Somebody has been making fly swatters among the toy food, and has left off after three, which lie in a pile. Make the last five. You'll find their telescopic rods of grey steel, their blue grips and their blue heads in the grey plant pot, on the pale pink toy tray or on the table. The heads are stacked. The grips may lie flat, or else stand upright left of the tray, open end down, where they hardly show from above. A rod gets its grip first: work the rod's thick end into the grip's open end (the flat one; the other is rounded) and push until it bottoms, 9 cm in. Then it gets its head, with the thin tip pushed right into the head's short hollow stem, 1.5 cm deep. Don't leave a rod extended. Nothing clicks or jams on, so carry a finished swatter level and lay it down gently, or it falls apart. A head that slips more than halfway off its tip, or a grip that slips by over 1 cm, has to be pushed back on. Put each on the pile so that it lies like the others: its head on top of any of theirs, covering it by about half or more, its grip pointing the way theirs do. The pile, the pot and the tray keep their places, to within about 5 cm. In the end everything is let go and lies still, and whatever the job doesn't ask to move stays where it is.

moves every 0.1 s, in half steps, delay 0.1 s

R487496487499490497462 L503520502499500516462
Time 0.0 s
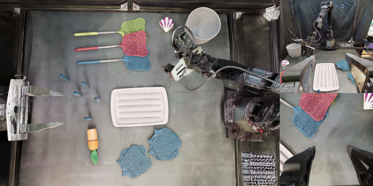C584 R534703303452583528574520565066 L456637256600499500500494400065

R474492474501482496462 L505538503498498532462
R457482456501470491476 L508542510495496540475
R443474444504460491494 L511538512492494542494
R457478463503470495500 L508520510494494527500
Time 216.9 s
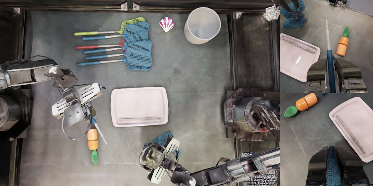C584 R508691223444574536553500585008 L468678247531573439411500454011

R446450462515532521493
R443454463516534520493
R442454465516534520493
R440456471517534521493
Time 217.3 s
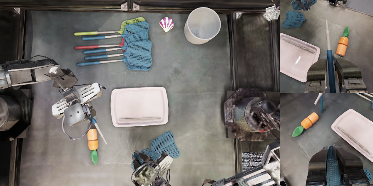C584 R498684218446564555570499571008 L468678247531573439411500454011

R441458474519532519493
R458468480513522513493
R464474493511518512493
R464472500510516511493
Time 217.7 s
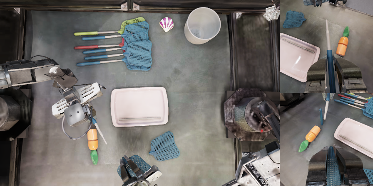C584 R490680216452555568581499558008 L468678247531573439411500454011

R465476503510516511493
R475478505506512509493
R480480513505508508493
R481480514503504507493
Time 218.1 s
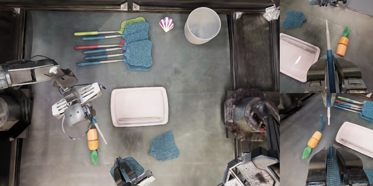C584 R486679217455550574585499552008 L468678247531573439411500454011

R482482517503504507493
R483482515501504506493
R485482512501502506493
R487482513
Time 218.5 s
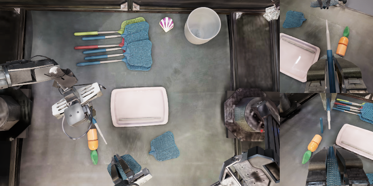C584 R484679219456549575586499551008 L468678247531573439411500454011

R487482513
R489482510
R491484506
R494484501
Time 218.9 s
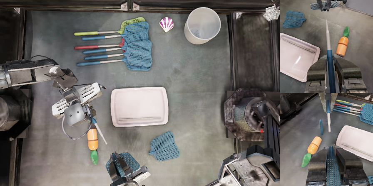C584 R483678221456549575586499551008 L468678247531573439411500454011

R494484501
R494484501
R494484501
R496486499
R497486501
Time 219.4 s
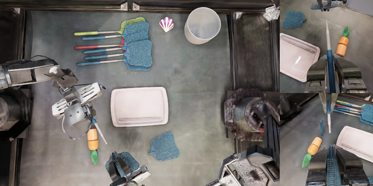C584 R483678221456548576586499551008 L468678247531573439411500454011

R497488501
R498490499
R498492499
R500492500
R500494500
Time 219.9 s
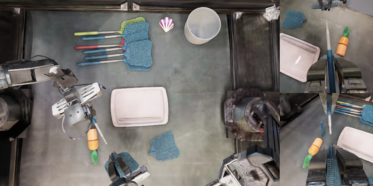C584 R483677221455548576586500551008 L468678247531573439411500454011

R500496500
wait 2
R497500505
R493502510
R491502513
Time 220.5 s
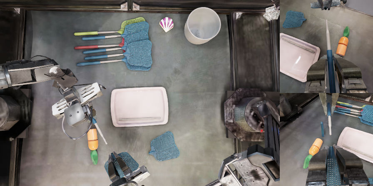C584 R482677221455548575586501551008 L468678247531573439411500454011

R490504515
R492504516
R495504511
R497504508
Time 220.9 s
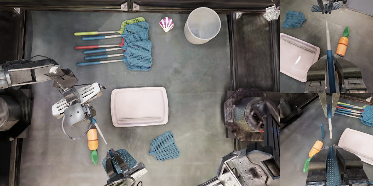C584 R481677224455548575586501550008 L468678247531573439411500454011

R497506508
R498504506
R500504507
R502506504
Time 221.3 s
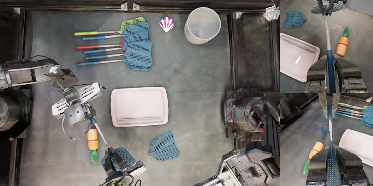C584 R480677225455548575586501551008 L468678247531573439411500454011

R503504502
R503504499
R503506499
R503504502
R503506502
R502504501
hold
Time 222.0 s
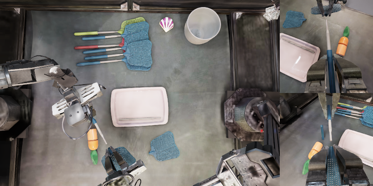C584 R480677225455548576586501551008 L468678247531573439411500454011

hold
R498502503
R496504507
R492506512
R490506520
R492504516
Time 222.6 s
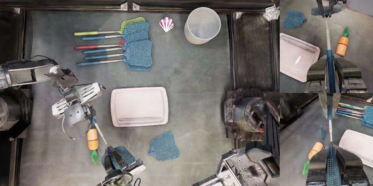C584 R479677226455548575586501551008 L468678247531573439411500454011

R495504511
R497504505
R499504502
R499504502
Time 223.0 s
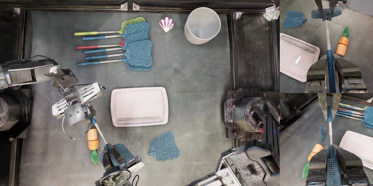C584 R479678228455548575586501551008 L468678247531573439411500454011

hold
R499504502
R499502502
R499502502
R499498502
R499496502
R499496502
R497494501
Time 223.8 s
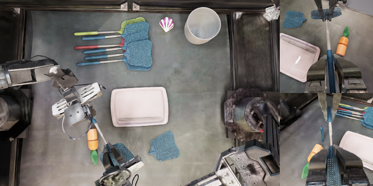C584 R478678228455548575586500551008 L468678247531573439411500454011

R499492502
R499490502
R497490501
R496490502
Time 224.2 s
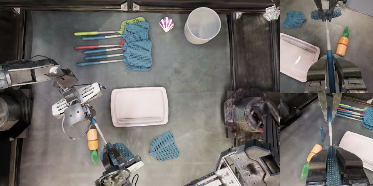C584 R478678228455548576586499551008 L468678247531573439411500454011

R498488503
R496488502
R496488502
R495488504
R496488502
R496488502
R496488502
R496488502
R498488503
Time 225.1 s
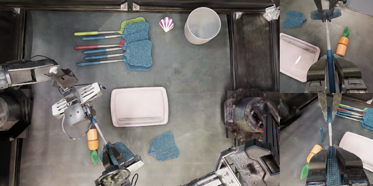C584 R478677229455548576586499551008 L468678247531573439411500454011

R496492502
R498494503
hold
hold
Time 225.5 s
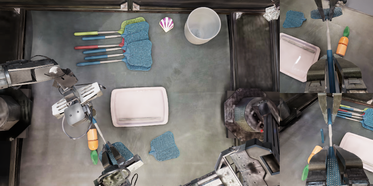C584 R478676229455548575586500551008 L468678247531573439411500454011

R500500500497500498493
R500500500493498496493
R500500500489494491493
R499500502484492487493
R501500503480492487493
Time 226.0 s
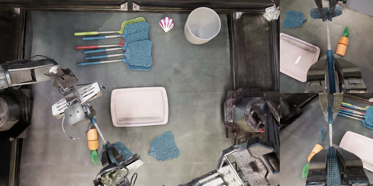C584 R478676229456554571585499553008 L468678247531573439411499454011

R501500503480492487493
R501502506478496486493
R501504506478498486493
R498506506477500488493
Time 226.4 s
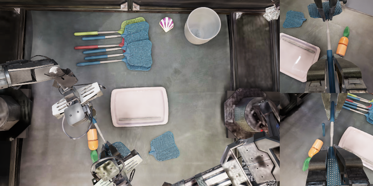C584 R478676229458567562582499557008 L468678247531573439411500454011

R497504505474502488493
R497504505474502488493
R498504506476502489493
R497504508478502490493
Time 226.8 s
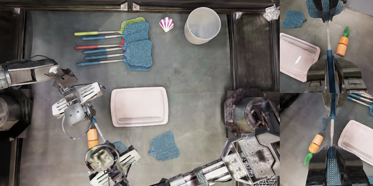C584 R477676230464578552582501557008 L468678247531573439411500454011

R497504508478502490493
R496504507479500489493
R496504507479500489493
R496506507484500492493
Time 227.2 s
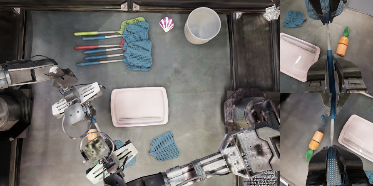C584 R477676231469586542583502556008 L468678247531573439411500454011

R496510507487502494493
R496510502493500496493
R496510507
R496510507
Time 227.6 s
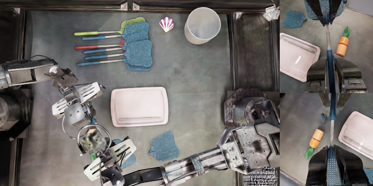C584 R477676231471588537583504556008 L468678247531573439411500454011

R496510507
R496510507
R497510505
R496510507498502499519
R497510505499502497519
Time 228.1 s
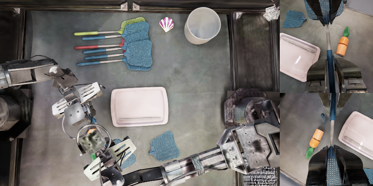C584 R477676232471588537583504556011 L468678247531573439411500454011

R498512503499502497514
R500514493
R503514485
R503508488
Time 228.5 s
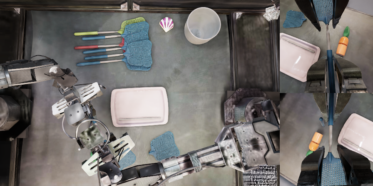C584 R476676234472589537584503554025 L468678247531573439411500454011

R503506488
R503490488
R504476486
R514458483500492500500 L500502512498492499490
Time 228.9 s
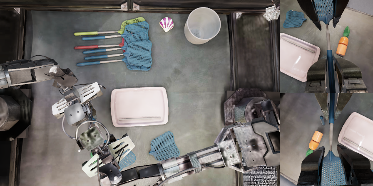C584 R476675233473589537584503555025 L468678247531573439411500454011

R523446479500488500500 L501506524498486499490
R542448480497476501500 L506508549499472497490
R560460484496466499500 L510510569498462496490
R570488502496462499500 L512512581498456496490
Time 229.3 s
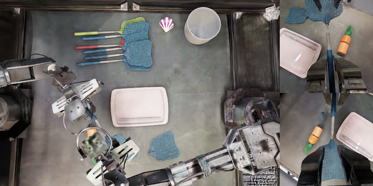C584 R482669230470590533575501566025 L469680252539572442418499443011

R573508519494460498500 L510514583498452496490
R571524530495460497500 L509516582498452496490
R568534539496462495500 L509516582501452496490
R564542549498464496500 L509520582501452496490
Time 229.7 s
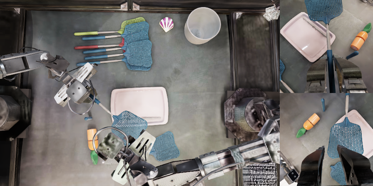C584 R494673232465591522554501584025 L470684266554571454436500423011

R561546549497464498500 L509522582498452496490
R558550547498462496500 L507524581498452496490
R556554546496464495500 L506530583499454497490
R553558544496464495500 L504534581499454497490
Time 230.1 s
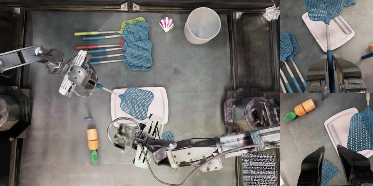C584 R504681239463592512530500595025 L472688279566569471459501409011

R550560544496466495500 L505538577498454499490
R534542532498480496500 L501526553498468499490
R528542523498484496500 L499526545498472499490
R526544519498480496500 L501530543499472497490
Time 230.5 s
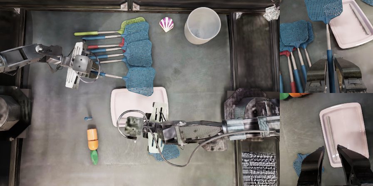C584 R510689244464593505511499599025 L473692289572568485479501402011

R526546519498482496500 L499532542498470499490
R521534519497492498500 L496522531498478499490
R516526513497496498500 L496520524500482500490
R513524509497496498500 L496522521500484500490
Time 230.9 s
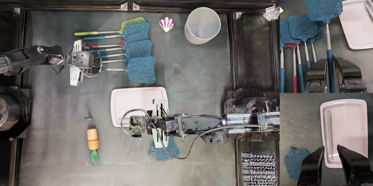C584 R512693246464593500500499600025 L474696294574567495492501400011

R511524509498496496500 L497522519500484500490
R512524510 L498520513499486502490
R512526510498500496500 L498518511499488502490
R511524509 L499512504498494499490
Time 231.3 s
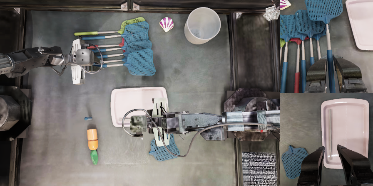C584 R512695246464593499495500600025 L474700297575567502502501400011

R512522508 L499514502498494499490
R512520508499502494500 L499516502500492500490
R510518507 L498516503500492500490
R510518507499504494500 L498510499
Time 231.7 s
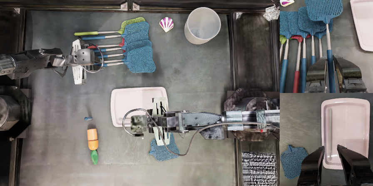C584 R513695246464593498494499600025 L474702298575566505506501400011

R510518507498504496500 L498504499
R508512505 L499504497
R505508503 L498504496
R502504501 L498502496
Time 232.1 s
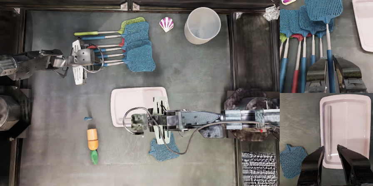C584 R514697247465594498496500600025 L473702298575566506507500400011

L498502496
hold
hold
hold
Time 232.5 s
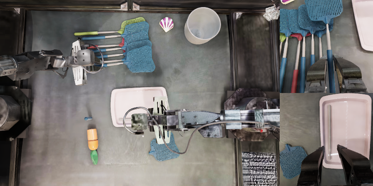C584 R514697247466594498496501600025 L473703298575566505507500400011

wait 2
L502506501499500502490
L501516503499496504490
L501528503498494506490
L502536504500492507490
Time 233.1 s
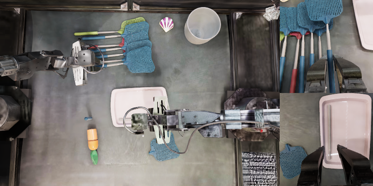C584 R514697247466594498496501600025 L473705298573568506508500400011

L503532507499494504490
L503526507
L503518507
L504512505
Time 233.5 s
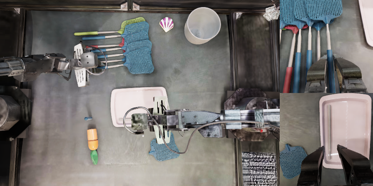C584 R514697247466594498496501600025 L473710298571570507510500400011

L503506507
L501504506
L501504506502498501514
L499504504502498501508
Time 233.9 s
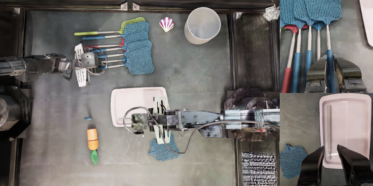C584 R514697247466594498496501600025 L473711298572569507511500401012

L499504504501498503505
hold
hold
hold
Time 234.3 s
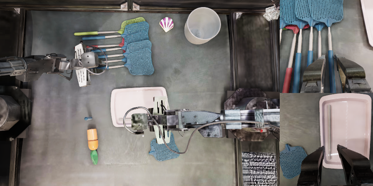C584 R514697247466594498496501600025 L474711298572569508511500401019

L499488502
L499472502
L500454500501500503508
L503438502502500504508
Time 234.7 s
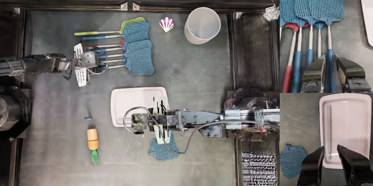C584 R514697247466594498496501600025 L472709298570571507513498401021

L507444504505498508505
L506458506504498512500
L506470506505498515500
L507474507507500514500
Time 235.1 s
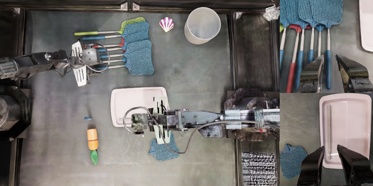C584 R514697247466594498496501600025 L472703297563577507518495402026

L508474510508500513500
L508474510508500513500
L508472510507498514500
L506472509506498516500
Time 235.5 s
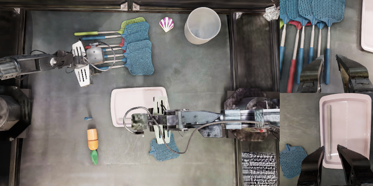C584 R514697247466594498496501600025 L472702297554584509522496402026

L506470509506498520500
L506466509503496525500
L506464506500492529500
L505466503497490534500
